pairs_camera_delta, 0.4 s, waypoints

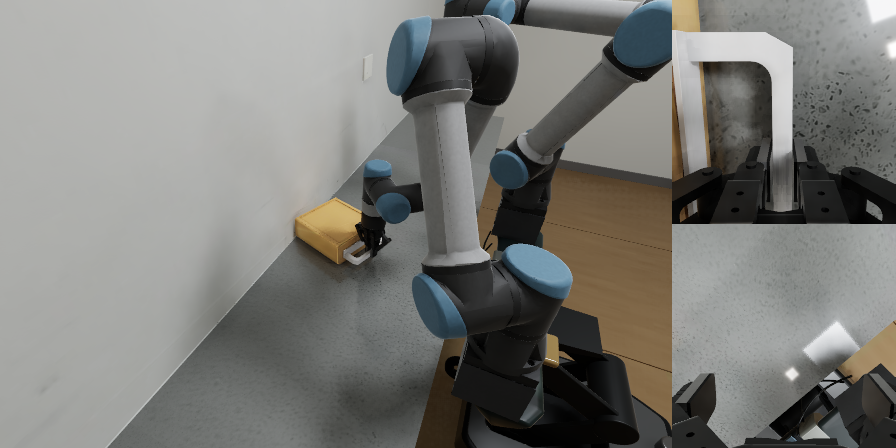R 351 -412 1209, 1 82 57, 93 -22 30, 85. L 111 84 1175, 0 81 59, 70 42 -57, 11. Camera 798, 0 -81 -59

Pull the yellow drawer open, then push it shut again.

L: position x=+0 y=+0 z=+0 grip=+13
